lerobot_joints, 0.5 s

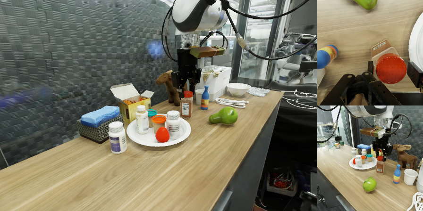R joints 1 22 -9 -100 3 119 -1, 637 -89 99, -3 0 -100, 17 99 0, 52. Camera 299 432 298, 64 -68 -37, -73 -68 -3
{"j1.pos": 0.6, "j2.pos": 21.8, "j3.pos": -9.5, "j4.pos": -99.7, "j5.pos": 2.8, "j6.pos": 119.4, "j7.pos": -0.7, "grip.pos": 63}

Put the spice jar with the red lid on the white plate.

{"j1.pos": 0.8, "j2.pos": 19.7, "j3.pos": -9.6, "j4.pos": -101.6, "j5.pos": 2.7, "j6.pos": 120.4, "j7.pos": -0.5, "grip.pos": 5}
